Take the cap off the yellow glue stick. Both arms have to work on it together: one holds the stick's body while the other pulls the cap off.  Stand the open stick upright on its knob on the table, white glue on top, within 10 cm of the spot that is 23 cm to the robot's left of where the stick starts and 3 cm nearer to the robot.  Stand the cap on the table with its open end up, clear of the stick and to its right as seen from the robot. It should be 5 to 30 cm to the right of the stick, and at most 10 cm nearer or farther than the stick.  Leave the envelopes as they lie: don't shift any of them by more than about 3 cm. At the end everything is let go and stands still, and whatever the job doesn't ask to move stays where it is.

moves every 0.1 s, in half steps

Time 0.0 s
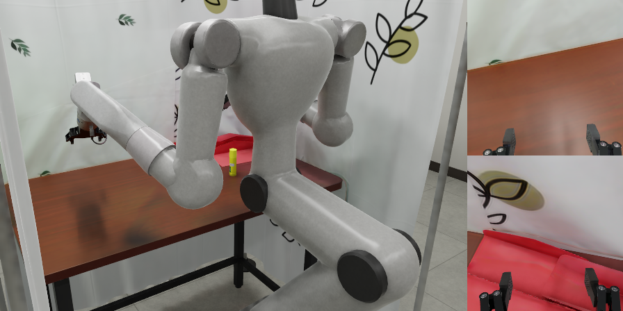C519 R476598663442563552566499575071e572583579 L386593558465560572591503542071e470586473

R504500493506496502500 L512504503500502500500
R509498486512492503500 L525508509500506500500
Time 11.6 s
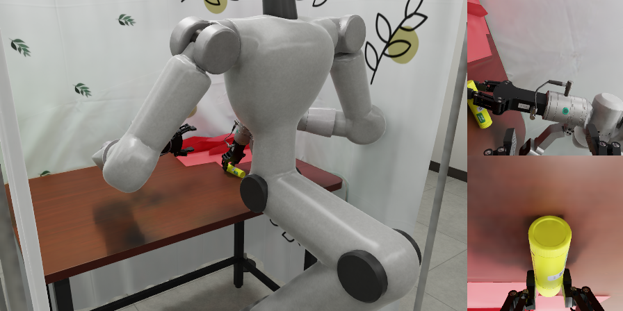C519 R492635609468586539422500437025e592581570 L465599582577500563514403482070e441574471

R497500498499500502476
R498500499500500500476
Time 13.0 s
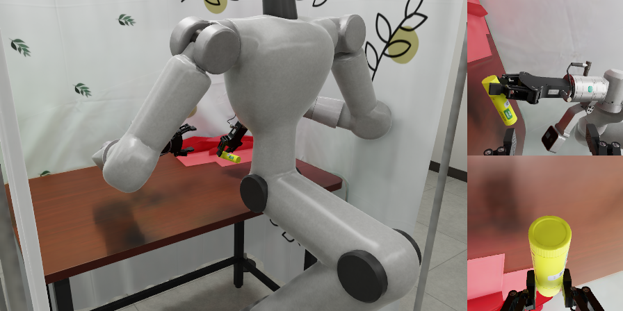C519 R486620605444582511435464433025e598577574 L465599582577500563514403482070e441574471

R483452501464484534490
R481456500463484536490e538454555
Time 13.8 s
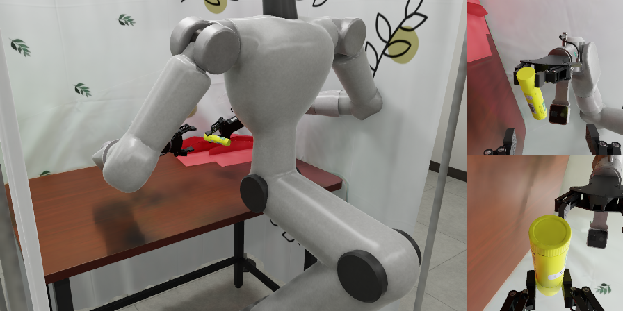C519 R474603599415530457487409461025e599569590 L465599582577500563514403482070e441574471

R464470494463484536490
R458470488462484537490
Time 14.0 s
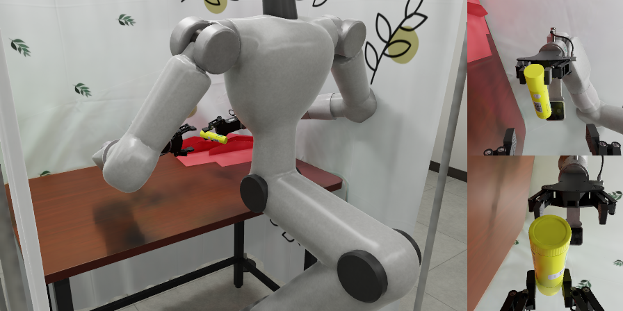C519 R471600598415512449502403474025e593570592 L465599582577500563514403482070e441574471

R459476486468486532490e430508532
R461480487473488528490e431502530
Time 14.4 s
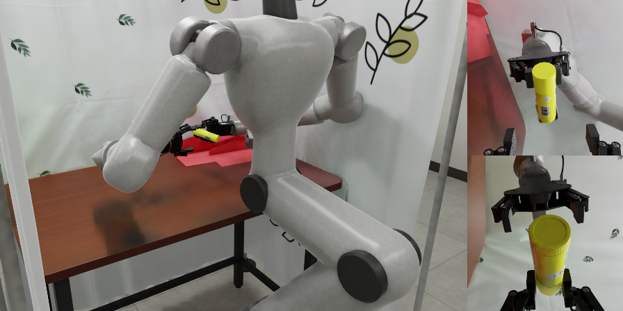C519 R465597595418490443518402491025e582572596 L465599582577500563514403482070e441574471

R490494496
R497500498
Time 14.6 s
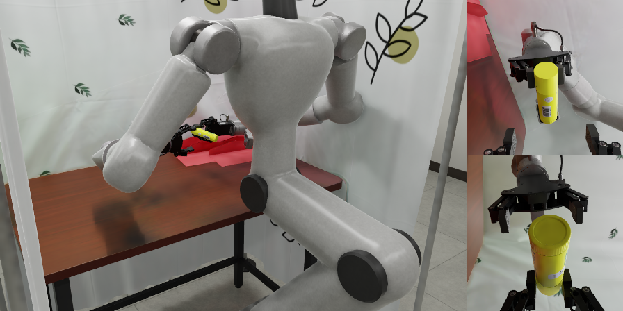C519 R464597595418490443519402491025e582572596 L465599582577500563514403482070e441574471

hold
hold
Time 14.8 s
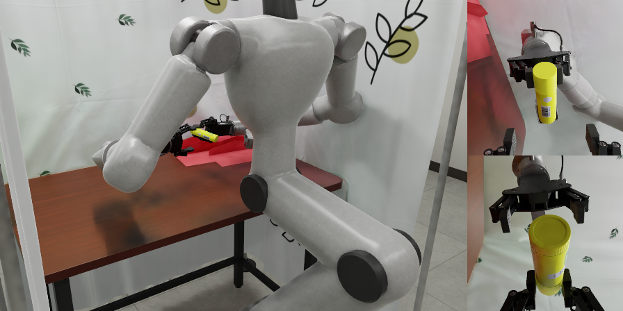C519 R464597595418490443518402491025e582572596 L465599582577500563514403482070e441574471

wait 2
L511500512
L524500522
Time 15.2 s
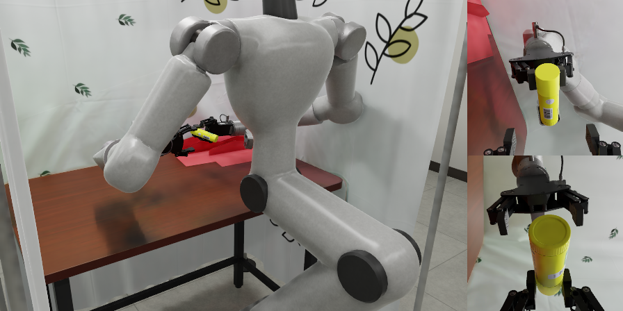C519 R464597595418490443519402491025e582572596 L466599583577501563515403483070e442574472

L540498535
L547498542
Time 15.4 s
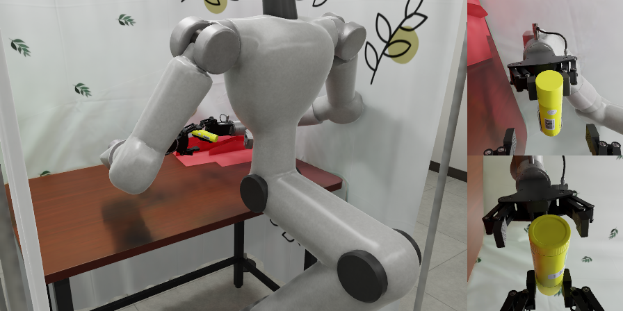C519 R464597595418490443519402490025e582572596 L471600587577501563515403483070e444576474

L543496537499500497488e508508521
L534496529499500497488e499502516
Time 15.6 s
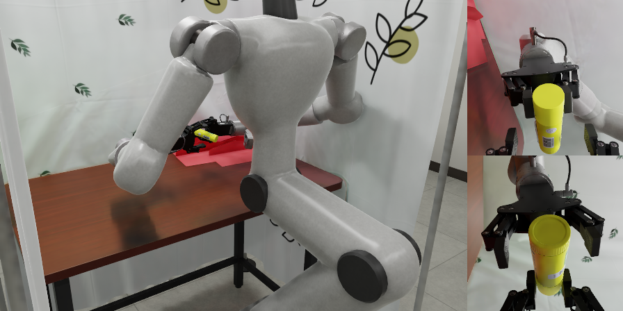C519 R464597595418490443519402490025e582572596 L475599591577500564514402483063e445577476

L523500517500502500479
L517498511501500498485
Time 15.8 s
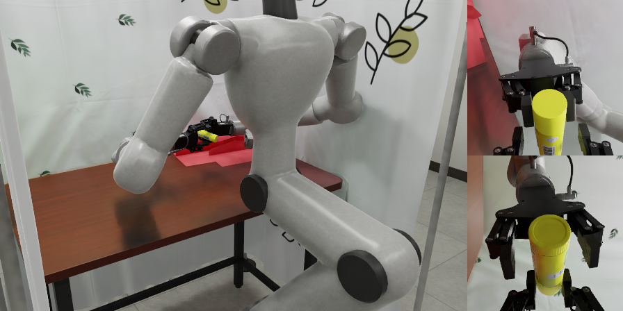C519 R464597595418490443519402490025e582572596 L477599592577500563514402483051e445577477

L506500506500500500460
L504500500500500500460e494496501
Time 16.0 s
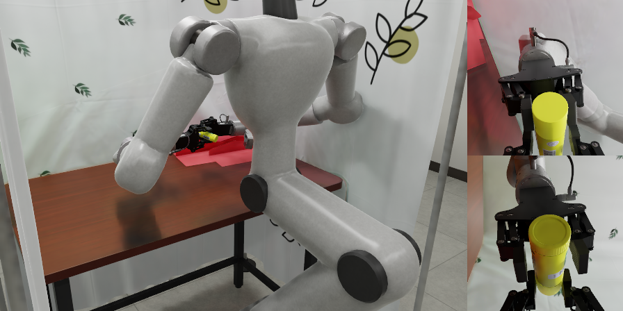C519 R464597595418490443519402491025e582572596 L477599593577500563514402483030e445577477

L500500500500500500464
L501500498500500500476
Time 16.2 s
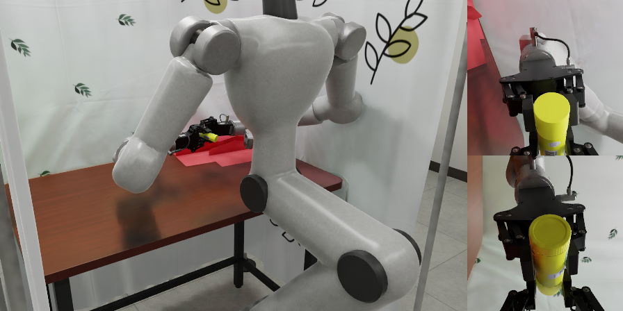C519 R464597595419490443519402491025e581572596 L477599593577500563514403483024e444577477

L500500500500500500476
L500500500500500500476
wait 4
R493498503
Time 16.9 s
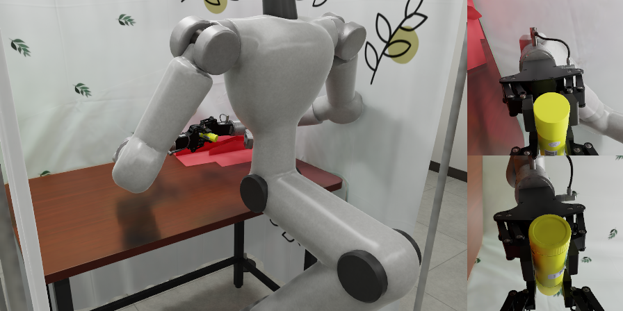C519 R464597595418490443519402491025e581572596 L477599593577500563514403483024e444577477

R486496508
R478494512
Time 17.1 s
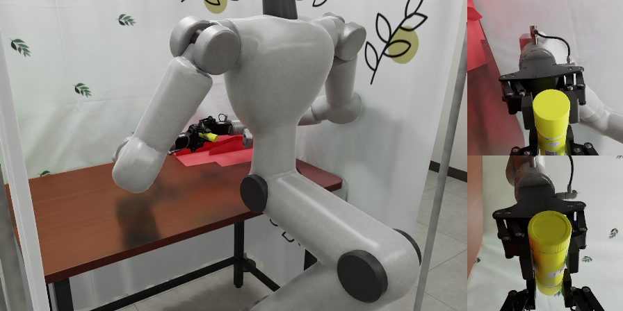C519 R462596596418490443519402491025e580572597 L477599593577500564514403483024e444577477

R475494513
R479496510
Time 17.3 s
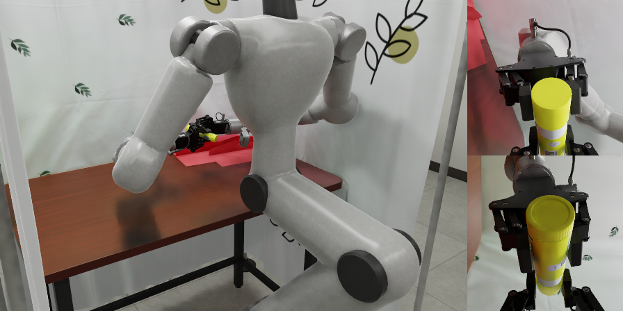C519 R460596597418490443519402490025e577572597 L477599593577500564514403483024e444577477

R486496508e486490515
R488496504e489488517
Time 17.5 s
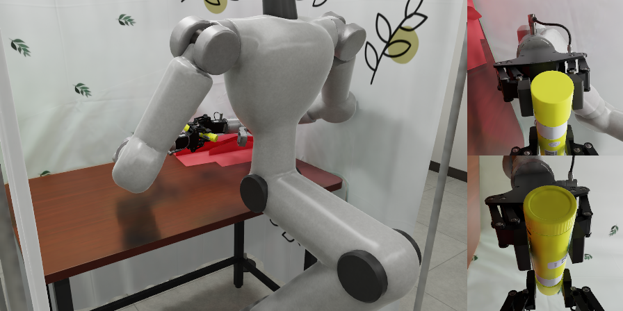C519 R458595597418489443519402491025e576571599 L477599593577500563514403483024e444577477

R489498507
R489498510
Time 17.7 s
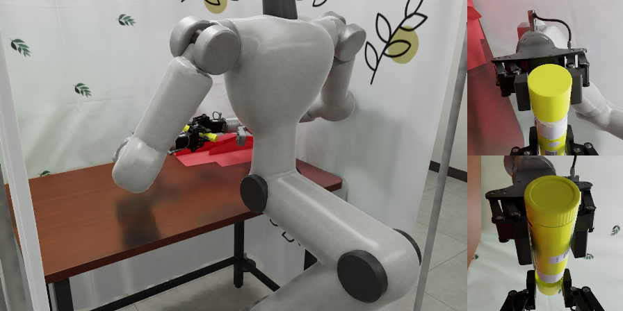C519 R457595598418490443519402490025e575571600 L477599593577500563514403483024e444577477

R487496506
R489496502
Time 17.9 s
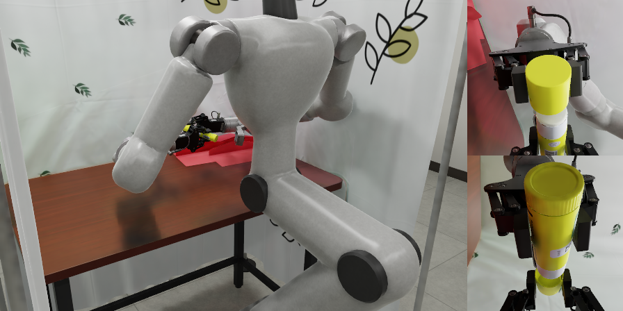C519 R456595599418490443519402490025e574571600 L477599593577500563514403483024e444577477

R496498500
hold
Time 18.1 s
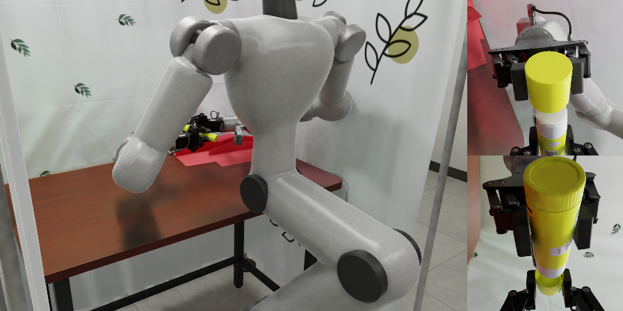C519 R456595599418490443519402490025e573571600 L477599593577500563514403483024e444577477

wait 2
R506500502497500498490 L496500495
R513500506493502496490 L491500492
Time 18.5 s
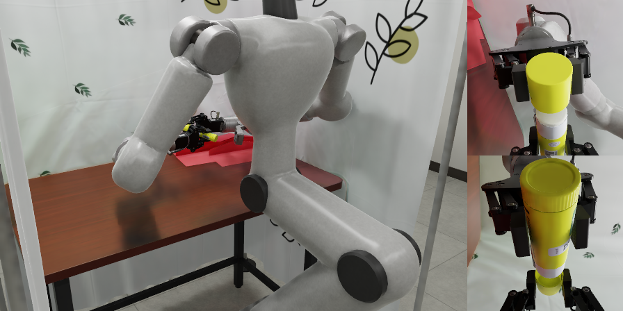C519 R456595599418490443518402492025e574571600 L477599592577500563514403483024e444576477

R525506509482508484490 L478502479505498515490
R535512508472512473490 L470506469511498528490
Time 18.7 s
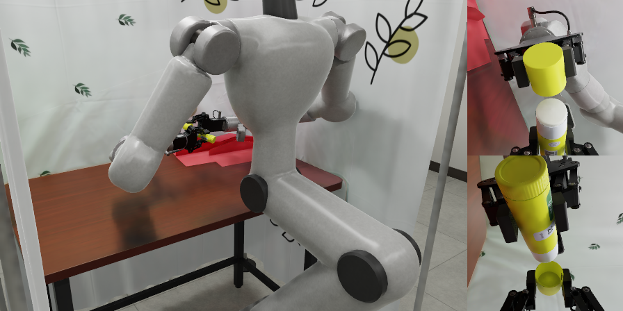C519 R458595600415491447511401499025e578571598 L475599590577504564521404480024e442575474

R540518500466514467490e572494484 L465506461514496535490
R539520491465514466490e575482493 L467506458513494539490
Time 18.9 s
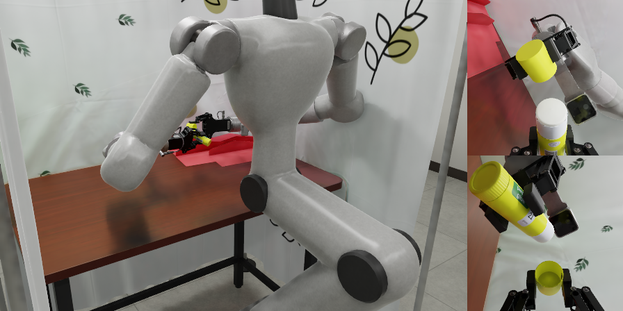C519 R461596601412494453500401513025e585571597 L471600586575511565534409476024e440572469

R539526487466514464490 L472510458515494540490
R537526483465514466490 L475510461515496540490
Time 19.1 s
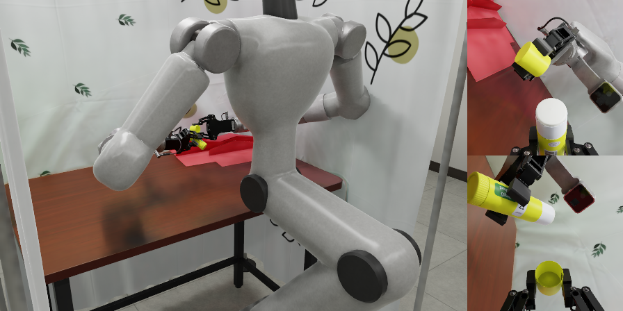C519 R464597600409500459489404526025e592569596 L468601582571518568548417472024e439569462

R534528479466514464490 L480512461515496540490
R533528478466514464490 L479512463515494540490
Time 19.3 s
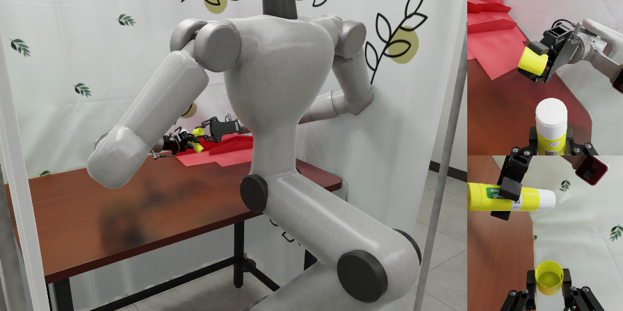C519 R467600598407506464479411539025e597566596 L466602578567525570560427468024e438566457

R532528475465514466490 L481518462515494540490
R532530475463514465490 L483518463515496540490
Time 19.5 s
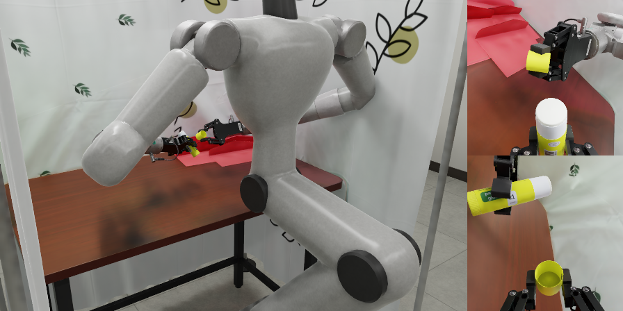C519 R470602596406513468471420553025e602563596 L464604575561530573571439465024e438563451

R530532474463512465490 L486520463513496539490
R528532475466512464490 L485522464513496539490
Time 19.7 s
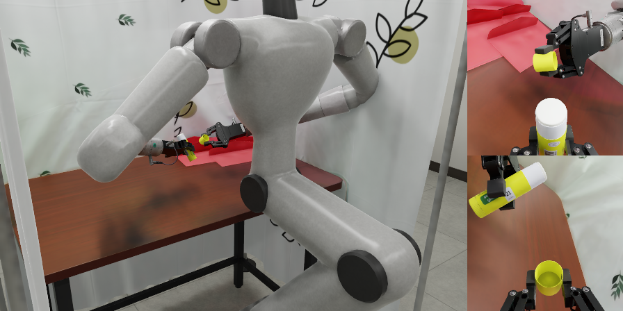C519 R472606594407521470464432565025e605560596 L462606571555535576580453463024e438559446

R526534474466514464490 L488528464513496539490
R526534474465514466490 L488530464515494540490
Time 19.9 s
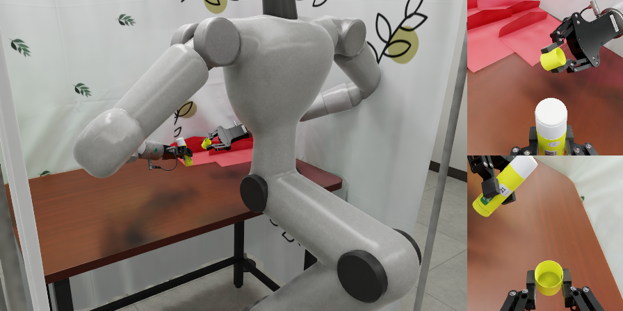C519 R474609592408529472460446575025e608558596 L461609568548538579587468463024e438556442

R526542474465514466490 L489538465513494539490
R524544473465514466490 L492544464513496539490
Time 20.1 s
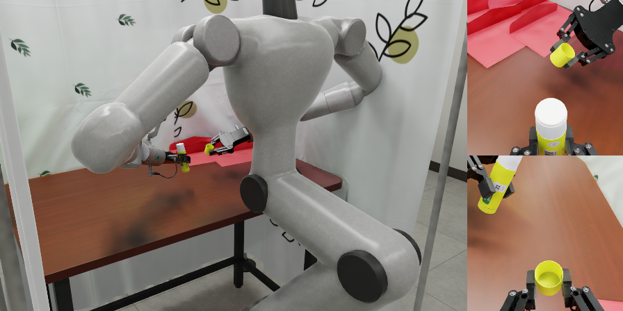C519 R477613590411537473459462583025e609557595 L459613565540541582592484463024e440553439

R523550472464514468490 L493546470510496533490
R522556473464514468490 L497550475508496524490
